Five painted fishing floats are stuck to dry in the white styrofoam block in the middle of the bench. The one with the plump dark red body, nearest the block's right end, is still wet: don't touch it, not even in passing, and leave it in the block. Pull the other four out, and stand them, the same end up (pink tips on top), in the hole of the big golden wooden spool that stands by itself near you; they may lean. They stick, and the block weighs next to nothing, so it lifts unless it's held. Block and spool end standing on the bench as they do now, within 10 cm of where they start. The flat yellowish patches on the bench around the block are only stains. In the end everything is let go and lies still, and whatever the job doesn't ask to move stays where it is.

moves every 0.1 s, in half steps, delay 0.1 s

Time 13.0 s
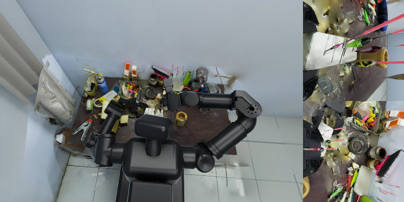C559 R524739395486585552597502523004e613670341 L498803403586550491489500401063e419764326

R566496507499478504497
R568496508499476506497
R567496511499478506497
R567496511499478504497
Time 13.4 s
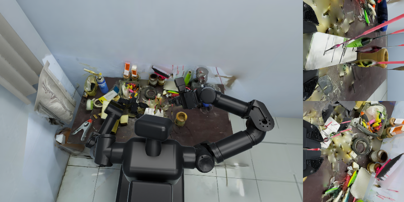C559 R537740396474585547592506540004e624676328 L498803403586550491489500401063e419764326

R569494510501476504497
R565492511501480506497
R556504508499482506497
R552516507499482504497
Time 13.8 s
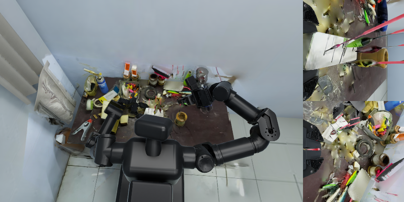C559 R550740397464584541583509554004e630682320 L498803403586550491489500401063e419764326

R533536504500490502497
R511544502
R497536494
R497532496
